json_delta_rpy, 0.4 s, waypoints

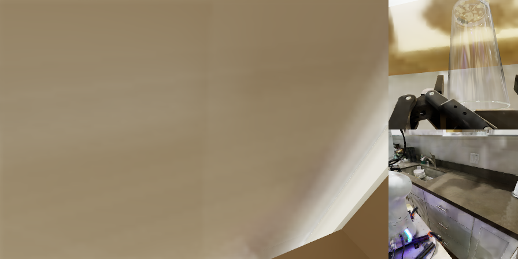R 739 92 576, 69 -8 -72, 9 100 -2, 88. Camera 294 -947 997, 14 81 -58, 99 -17 0

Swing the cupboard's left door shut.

{"arm": {"position": {"x": -91.4, "y": -0.8, "z": 17.2}, "rotation": {"roll": 0.6, "pitch": -3.6, "yaw": 1.6}}}
